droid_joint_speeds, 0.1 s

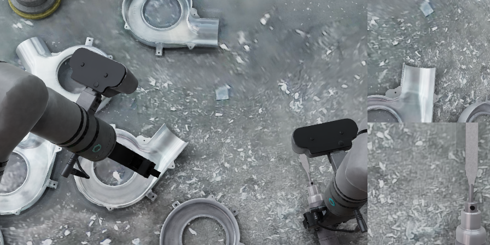R joints 23 99 -117 -111 -129 -111 233, 169 -208 33, -18 0 -98, 1 -100 0, 30. L joints -52 -99 93 77 108 105 -179, 310 74 143, -16 -40 -90, -67 -63 40, 0. Camera 124 55 948, 29 -6 -95, -22 -98 0

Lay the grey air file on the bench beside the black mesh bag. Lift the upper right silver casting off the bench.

[-0.04, 0.03, -0.07, 0.05, -0.09, 0.10, -0.04, 1.00, -0.07, -0.06, 0.15, 0.05, 0.19, -0.03, -0.09, 0.56]
